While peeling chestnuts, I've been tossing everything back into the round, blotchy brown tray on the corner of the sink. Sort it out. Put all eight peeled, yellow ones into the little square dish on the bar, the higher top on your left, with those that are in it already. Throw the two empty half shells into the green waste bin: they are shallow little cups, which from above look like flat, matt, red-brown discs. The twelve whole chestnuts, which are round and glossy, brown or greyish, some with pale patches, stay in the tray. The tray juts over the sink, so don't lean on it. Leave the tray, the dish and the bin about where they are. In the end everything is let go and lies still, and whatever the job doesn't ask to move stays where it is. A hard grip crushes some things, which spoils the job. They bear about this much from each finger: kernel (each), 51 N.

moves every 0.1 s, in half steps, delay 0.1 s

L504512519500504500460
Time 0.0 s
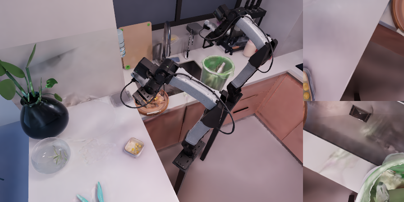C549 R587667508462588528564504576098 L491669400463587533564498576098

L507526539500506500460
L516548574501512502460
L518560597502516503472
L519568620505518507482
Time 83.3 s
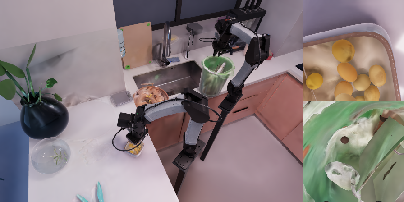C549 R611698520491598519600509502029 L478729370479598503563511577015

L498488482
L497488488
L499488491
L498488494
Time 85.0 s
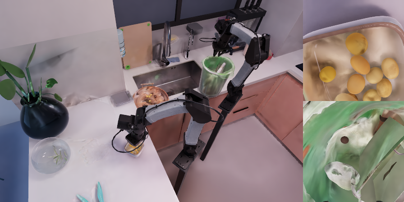C549 R611698520491598519600509502029 L477728368478598503563512576015

L464538500
L468532500
L474526501
L484528501
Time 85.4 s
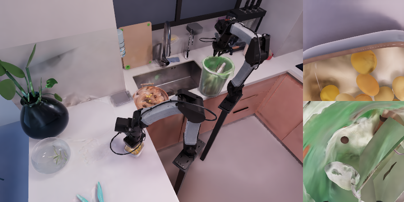C549 R611698520491598519600509502029 L474733367478598503563512576015

L491526501500500500514
L498524501501500497512
L500504500501500497508
L501486502
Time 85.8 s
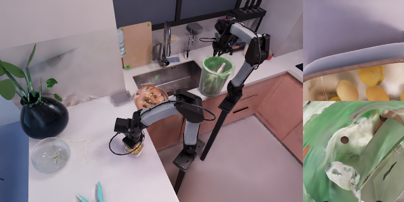C549 R611698520491598519600509502029 L473734368476597503563513576027

L505460514
L505436528
L511440577502512503500
L523458620504522502500
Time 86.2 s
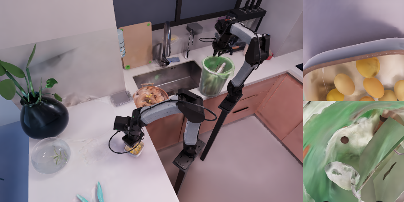C549 R611698520491598519600509502029 L473729369477597503564513576027

L538484648503530501500
L539496653503530498500
L533496652504526502500
L526496652505524504500
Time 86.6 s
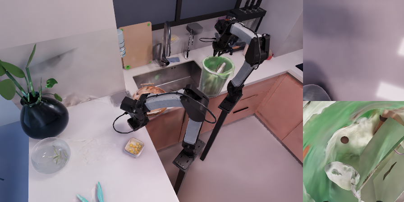C549 R611698520491598519600509502029 L479726393478597511579512560027

L523506654502524503500
L520512653503524505500
L518520657503526505500
L518524657505526507500
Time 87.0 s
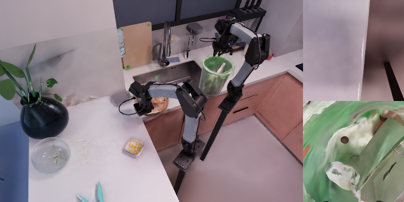C549 R611698520491598519600509502029 L486727418481597517589510544027

L514532660506526508500
L517540660506528508500
L518548657506528508500
L519554659506530508500
